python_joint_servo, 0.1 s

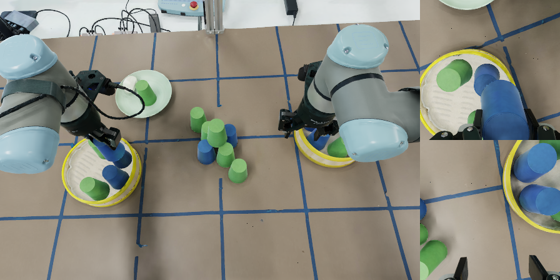R joints 93 -88 112 -115 -89 12, 470 -211 185, 0 0 -100, -16 -99 0, 68. L joints -85 -88 -113 -69 91 25, 462 282 206, 0 0 -100, -34 -94 0, 47. Camera 188 -5 813, 40 4 -91, -2 -100 -5
right.servo_j([1.624, -1.538, 1.950, -2.003, -1.557, 0.201])
right.gripper.move(0.068)
left.servo_j([-1.478, -1.538, -1.968, -1.211, 1.581, 0.439])
left.gripper.move(0.047)

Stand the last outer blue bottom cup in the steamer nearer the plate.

right.servo_j([1.845, -1.441, 1.976, -2.124, -1.566, 0.316])
left.servo_j([-1.285, -1.541, -1.934, -1.238, 1.582, 0.631])
left.gripper.move(0.008)
